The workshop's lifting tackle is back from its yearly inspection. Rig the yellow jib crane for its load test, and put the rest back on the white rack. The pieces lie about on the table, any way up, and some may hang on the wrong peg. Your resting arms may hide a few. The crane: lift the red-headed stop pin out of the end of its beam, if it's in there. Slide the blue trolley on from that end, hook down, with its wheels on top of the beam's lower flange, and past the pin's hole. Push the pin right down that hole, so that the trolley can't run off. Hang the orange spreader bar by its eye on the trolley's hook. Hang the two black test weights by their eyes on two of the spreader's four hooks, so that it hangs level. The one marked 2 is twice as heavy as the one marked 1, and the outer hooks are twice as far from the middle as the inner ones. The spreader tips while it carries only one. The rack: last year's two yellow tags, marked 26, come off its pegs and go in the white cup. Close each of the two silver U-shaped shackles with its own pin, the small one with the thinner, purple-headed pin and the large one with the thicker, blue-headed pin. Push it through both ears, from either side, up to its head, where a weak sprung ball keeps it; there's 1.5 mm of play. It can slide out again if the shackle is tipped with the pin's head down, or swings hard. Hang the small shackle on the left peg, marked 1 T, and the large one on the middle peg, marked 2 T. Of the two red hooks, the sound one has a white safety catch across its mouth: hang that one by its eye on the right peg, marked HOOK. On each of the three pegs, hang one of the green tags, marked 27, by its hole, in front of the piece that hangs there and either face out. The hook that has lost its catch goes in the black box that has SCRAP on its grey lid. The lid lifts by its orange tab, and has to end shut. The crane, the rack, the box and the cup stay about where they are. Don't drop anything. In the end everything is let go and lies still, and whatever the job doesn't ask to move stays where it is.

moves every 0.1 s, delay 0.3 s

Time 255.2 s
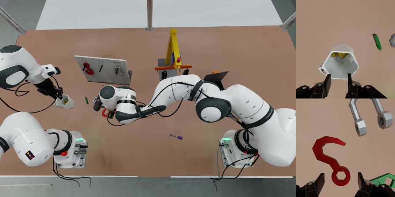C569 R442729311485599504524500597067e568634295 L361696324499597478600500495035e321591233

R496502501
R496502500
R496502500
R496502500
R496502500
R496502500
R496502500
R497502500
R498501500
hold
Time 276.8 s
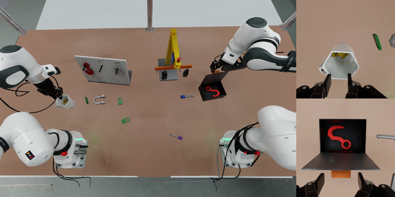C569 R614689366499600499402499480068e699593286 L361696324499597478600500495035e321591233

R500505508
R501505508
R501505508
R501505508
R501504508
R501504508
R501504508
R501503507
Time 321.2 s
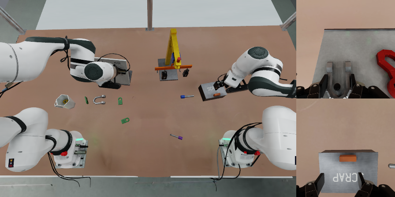C569 R622703342503600501402503482068e707598269 L454692371506584554401499512047e382564278

L498486502
L497487498
L496488495
L495487486
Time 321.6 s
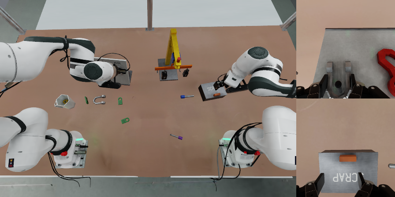C569 R622703342503600501402503482068e707598269 L454691371506584554401500512047e381564277

L494487477
L493487468
L492489463
L491491468
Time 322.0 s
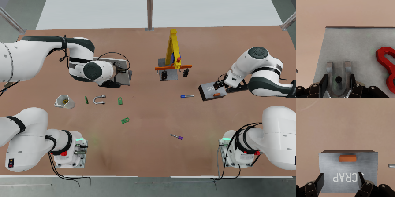C569 R622703342503600501402503482068e707598269 L454688371506583555401499511047e377564277

L490491472
L490492475
L490493477
L490494479
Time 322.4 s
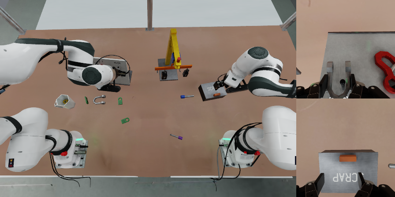C569 R622703342503600501402503482068e707598269 L454686363506583555401499512047e370564276

L491495482
L491495483
L490495483
L490495483
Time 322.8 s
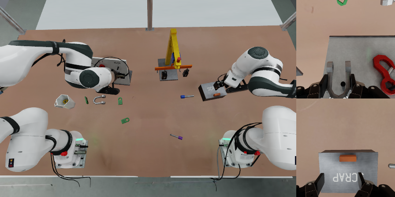C569 R622703342503600501402503482068e707598269 L454685360506584555401500512047e366565275

L490495484
L491495486
L491496489
L491496491
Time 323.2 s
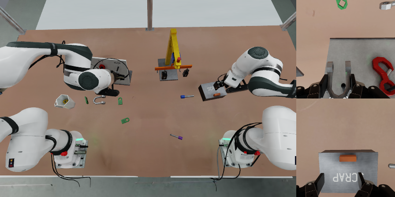C569 R622703342503600501402503482068e707598269 L454685357506584554401500512047e363565275

L491497492
L491497492
L491497492
L491497492
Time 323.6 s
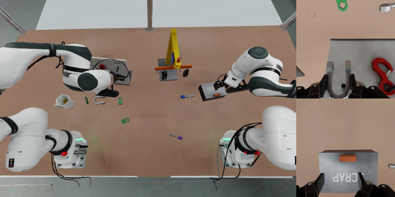C569 R622703342503600501402503482068e707598269 L454685356507584554401500512047e362565275

L491497492
L491497492
L493497492
L495497494
L497498497
L499499499
hold
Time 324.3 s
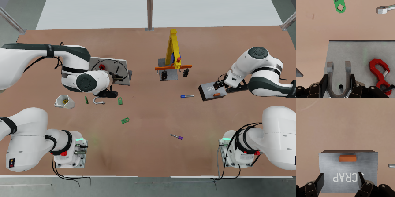C569 R622703342503600501402503482068e707598269 L452684355506584554401500511047e359566274

hold
hold
hold
R495499500501504499481
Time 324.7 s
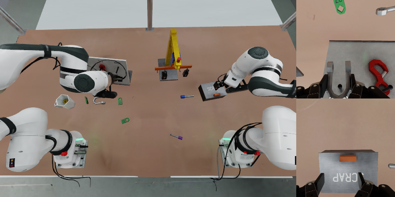C569 R622703342503600501402503482068e707598269 L451684354507584554401501511047e358566274

R490497499502508498481
R481494494502515498481
R475492488501520499500
R471490483500523499500
R470490477499525499500
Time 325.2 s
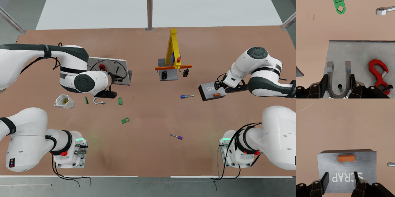C569 R620703341503600501401503489049e707598271 L451684354507584554401500511047e358566274

R470492474499526498500
R471494471499527497500e479477511
R471496470498527497500e476475512
R470497469498527497500
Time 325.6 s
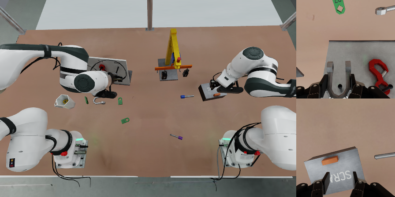C569 R609699338500600502401500513048e705597275 L451684354507584554401500512047e358566274

R469497469498527497500
R468498469499527497500
R467499469500527497500
R467501469500527497500e463467511
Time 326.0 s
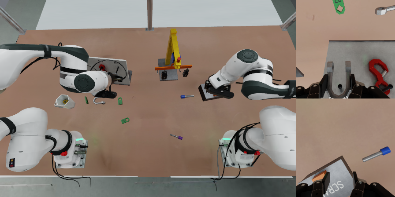C569 R600697331500600500407500536048e702595279 L451684354507584554401500512047e358566274

R467503468500527497500e461467511
R466504467499527497500
R465505466499527497500
R465506466500527497500
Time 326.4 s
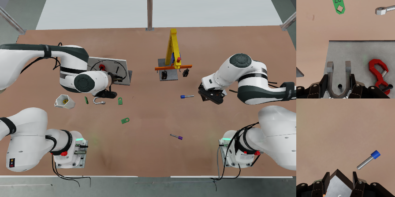C569 R588694321499600499421500562048e696590285 L451684354507584554401500512047e358566274

R466508466501527497500
R467509466501527497500e448465502
R478510476501519497500e459472499
R479512475500519497500
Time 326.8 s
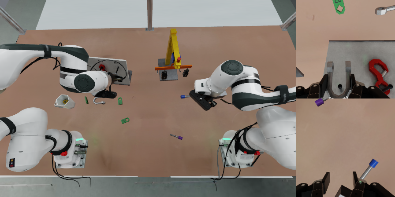C569 R578693312498600498438501578048e689585289 L451684354507584554401500512047e358566274

R477512472500522498500
R481510478500518498500
R480513475501519497500
R479517471501521497500
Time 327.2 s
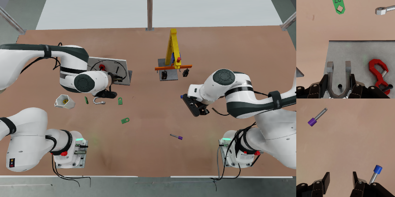C569 R569694303498600498458501591048e679579291 L451684354507584554401500512047e358566274

R483516477501518497500e457478491
R483520474501519497500e452478490
R482522470501521497500
R485519476501518498500
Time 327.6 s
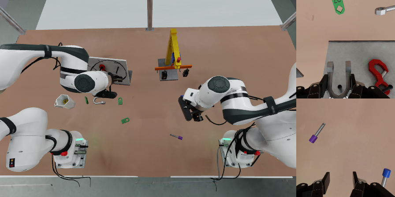C569 R564695296498600498473502596048e672576291 L451684354506584554401500512047e358566274

R486523473501519498500
R487527470501521498500
R490525474501518498500
R493530472502519498500
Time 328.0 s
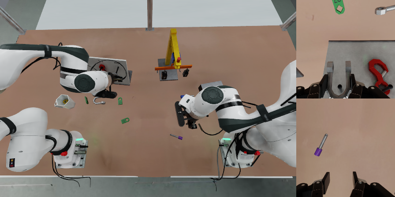C569 R558699286499600498491502600048e661572291 L451684354506584554401500512047e358566274

R495532472502519498500
R496532473502519498500
R499532476502516498500
R500530482503514498500
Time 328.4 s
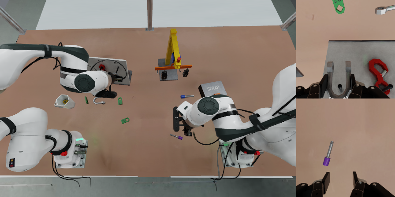C569 R555703278498600497507503600048e653568287 L451684354506584554401500512047e358566274

R501527486502512498500
R502524490502511499500e466495479
R502521492502509499500e471497482
R502519494501508499500
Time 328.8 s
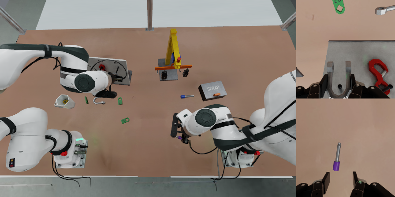C569 R554709270499600498520502598048e643566282 L451684354506584554401500512047e358566274

R502518496501507500500
R502517497501507500500
R503516499501507500500
R504516499501507499500
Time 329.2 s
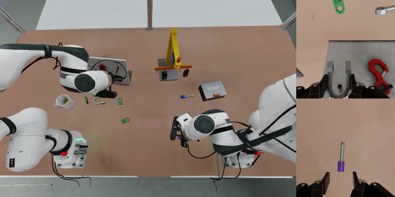C569 R554713265500600499527501596048e637565279 L451684354506584554401500512047e358566274

R503515500501506499500
R503514501501505500500
R502513503501505500500
R502512504501504500500
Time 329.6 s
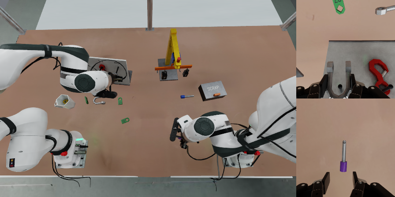C569 R554715264500600499530501595048e635565278 L451684354506584554401500512047e358566274

R502511504501504500500
R502510504501504500500
R502510504501504500500
R502510504501504500500
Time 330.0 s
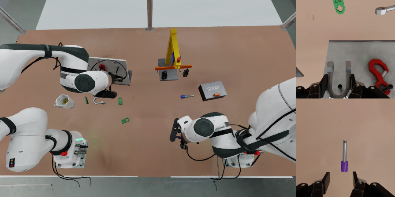C569 R554715264500600499530501595048e634565277 L451684354506584554401500512047e358566274

R502510504501504500500
R502510504501504500500
R502510504501503500500
R502507504
R501504503
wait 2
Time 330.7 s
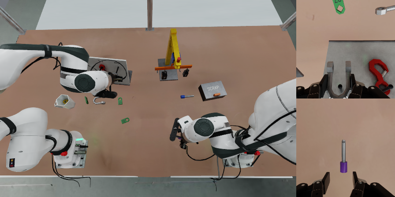C569 R555717264500600499533501594048e632564275 L451684354506584554401500512047e358566274

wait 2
R499506499
R499513499
R500520499
R500524502502497499500
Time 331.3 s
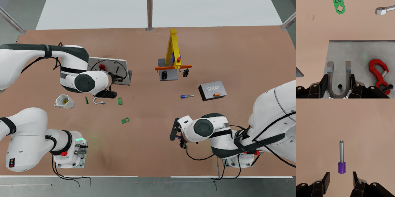C569 R555718265500600500534500594048e630564274 L451684354506584554401500512047e358566274

R500524504503497499500
R500519506504496499500
R499515507504496499500
R498512506503496499500
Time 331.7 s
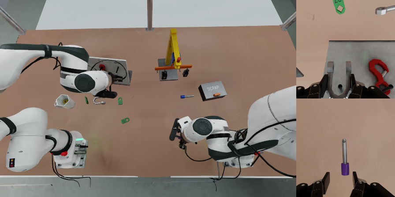C569 R555723263499600496537504593048e624565267 L451684354506584554401500512046e358566274

R497510503502496499500
R496508501502496499500
R496508501501497499500
R496507502501497499500
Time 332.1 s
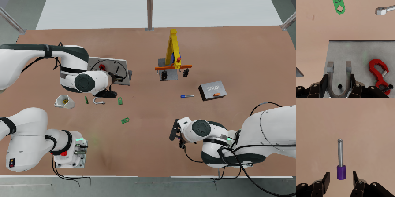C569 R556727264499600499536502593048e617566257 L451684354506584554401500512046e358566274

R496506502500497499500
R495504501500497499500
R495502500499497499500
R495501500499497499500
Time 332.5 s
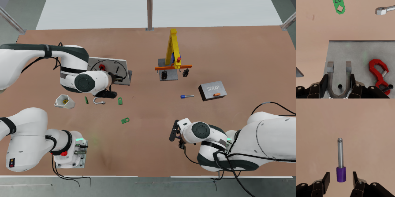C569 R556730264499600501536500593048e614567252 L451684354506584554401500512046e358566274

R495500499499497499500
R495500499499497499500
R495500498499497500500
R495500498499497499500
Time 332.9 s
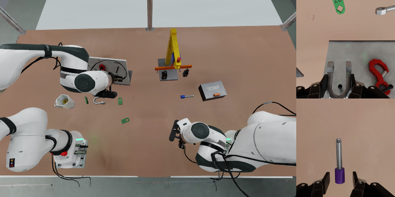C569 R556730265500600501536499593048e613568251 L451684354506584554401500512046e358566274

R495500499499497499500
R495500499499497499500
R496500499499497499500
R496500499499497499500
R496500499498497499500
